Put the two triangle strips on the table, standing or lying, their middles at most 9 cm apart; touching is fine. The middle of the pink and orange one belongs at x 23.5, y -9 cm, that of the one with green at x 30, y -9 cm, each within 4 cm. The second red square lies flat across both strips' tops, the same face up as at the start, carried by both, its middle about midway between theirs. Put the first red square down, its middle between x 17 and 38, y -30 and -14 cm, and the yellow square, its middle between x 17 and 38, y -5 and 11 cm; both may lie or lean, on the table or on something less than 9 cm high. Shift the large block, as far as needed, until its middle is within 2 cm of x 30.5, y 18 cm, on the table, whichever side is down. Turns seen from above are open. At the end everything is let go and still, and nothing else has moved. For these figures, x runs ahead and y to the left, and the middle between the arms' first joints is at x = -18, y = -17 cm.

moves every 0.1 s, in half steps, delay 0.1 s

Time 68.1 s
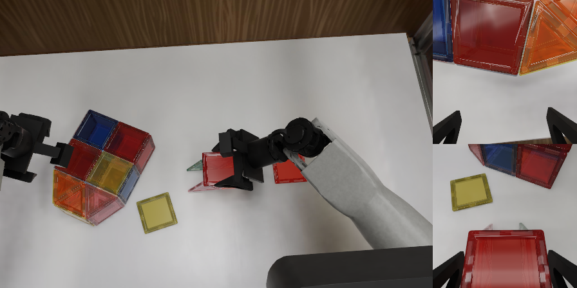C568 R499730328421561492492503600077e611702249 L407720331504599512476513404082e392664217

hold
hold
R500500500498500500514
R500500500498500500514
R500500500500500500511
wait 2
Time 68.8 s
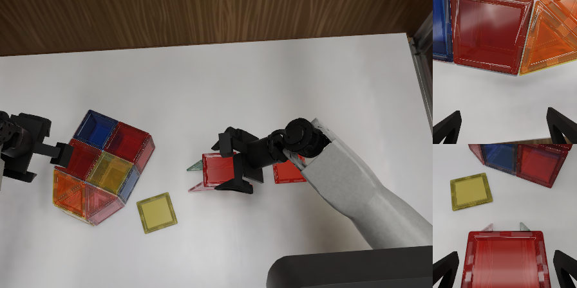C568 R499731328422561492492504600089e611702249 L407720331504599512476513404082e392664217

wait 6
R502482500
R502466502
R503442510
R506428523
R518428552
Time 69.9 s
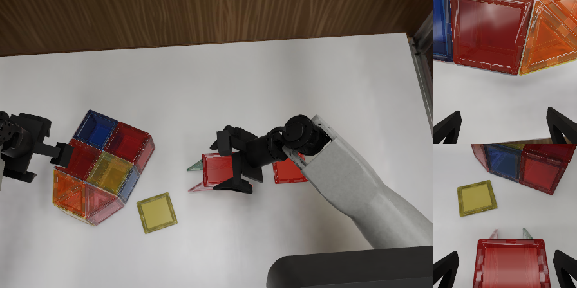C568 R499724327422561490492505600089e611702250 L407720331504599512476513404082e392664217

R524440572
R526462574
R525478566
R518486548
R513492535
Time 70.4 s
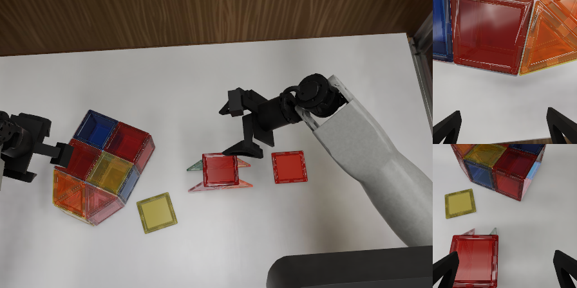C568 R504712343421561492493503600089e611698261 L407720331504599512476513404082e392664217

R507496517
R503498506
hold
hold
L501500490502492498500
L501498482502482496500
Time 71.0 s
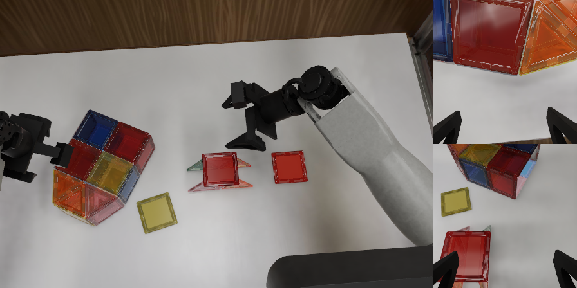C568 R505712345422561492492504600089e611697264 L407719331503599512477513404082e392664216

L505500464502472496500
L510502453502464494500
L517508437503456492500
L515508437504454494500
L516510451502468494500e511506445
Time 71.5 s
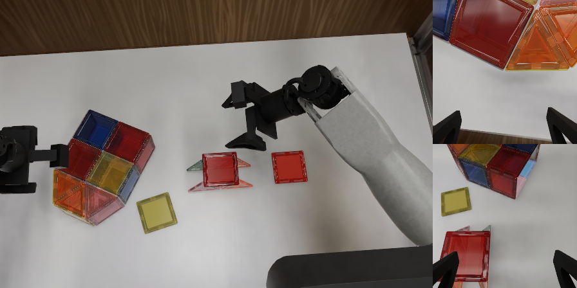C568 R505712345422561492492504600089e611697264 L406716323501598518508518402082e392664206

L516512447502466494500
L515508443504456494500
L515514445499458492500
L518526449491468491500
L513530469487484491500
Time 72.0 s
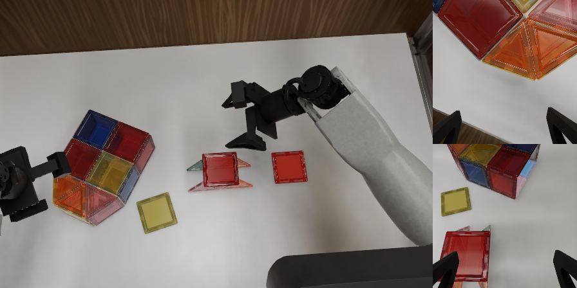C568 R505712345422561492492504600089e611697264 L409717311499598521541519411082e397667193

L503524488487494493500
L498516498490498495500
L496506506494500496500
L500506502494502496500
L500502504
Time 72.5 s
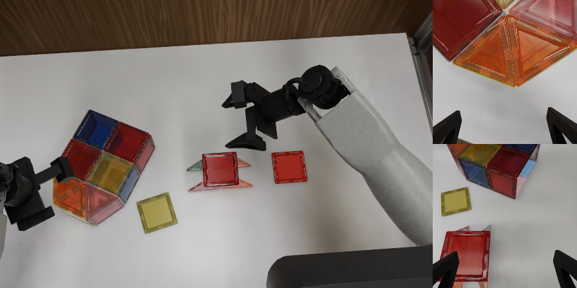C568 R505712345422561492492504600089e611697264 L410722308504599512547509412082e398669194

hold
hold
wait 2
L500510502498500500500
L500522502496502498500
L498538502494504498500
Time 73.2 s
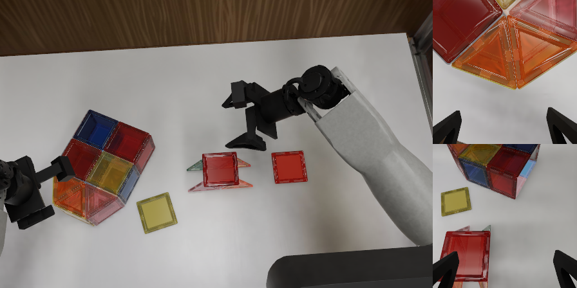C568 R505712345422561492492504600089e611697264 L410724308505599510546507411082e397669195

L498546502494504498500
L500552504494504498500
L501554506496504498500
L509536513e504510518
L519516518500500498500e500504520
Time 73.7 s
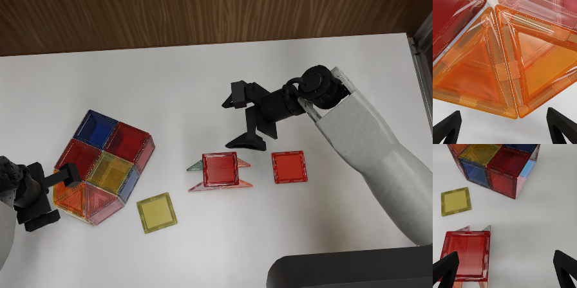C568 R505712345422561492492504600089e611697264 L410736308507600504542500409082e399671199

L516500521
L510494525
L508494523
L508496521
L505500512
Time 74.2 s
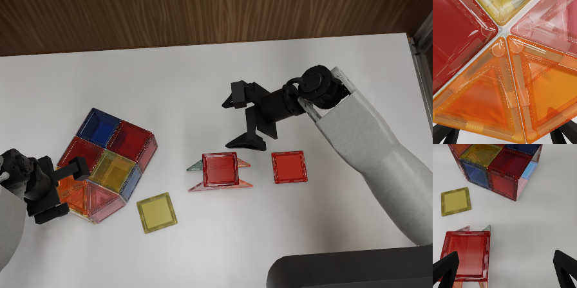C568 R505712345422561492492504600089e611697264 L414737313508600504542500409082e399673203

L503500508
L502500504
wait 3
L494488498
L487474491
L483454487504500502500
L483440485506500504500
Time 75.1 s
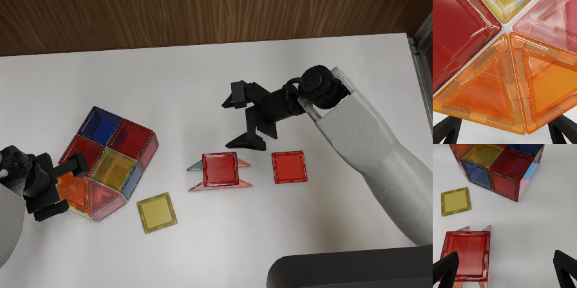C568 R505712345422561492492504600089e611697264 L413734314508600506542502409082e399672203

L491442487507500507500
L499450490506500504500
L503464490504502502500e483476485
L503474490504502502500
L499488490
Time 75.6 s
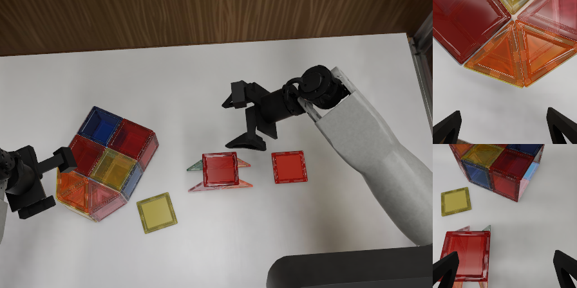C568 R505712345422561492492504600089e611697264 L411720313504599513543510410082e395666199

L501498492
L500500496
hold
hold
hold
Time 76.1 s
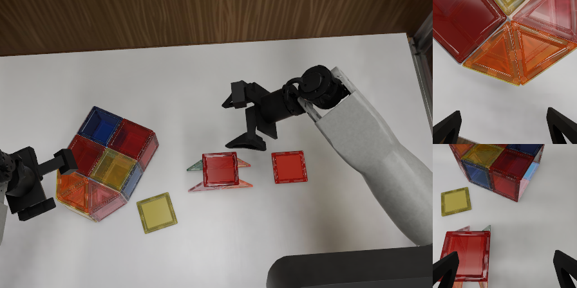C568 R505712345422561492492504600089e611697264 L412719312504599513542510410082e394665198

L500502496
hold
hold
hold
hold
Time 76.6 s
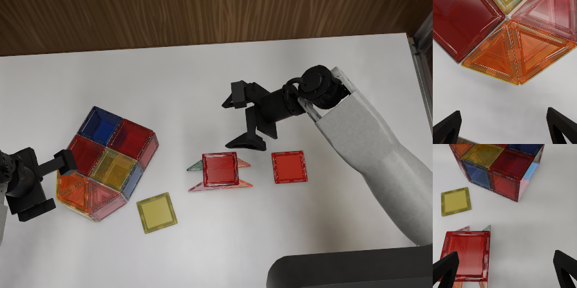C568 R505712345422561492492504600089e611697264 L411720312504599513542510410082e394665198

hold
hold
hold
hold
hold
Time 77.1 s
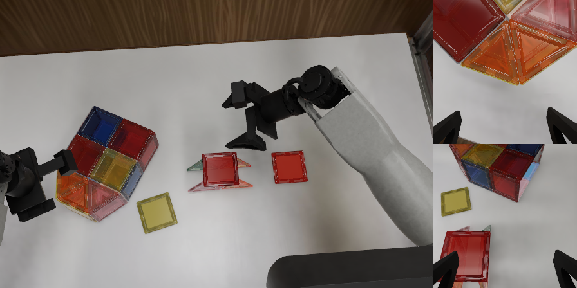C568 R505712345422561492492504600089e611697264 L411720312504599513542510410082e394665198

done
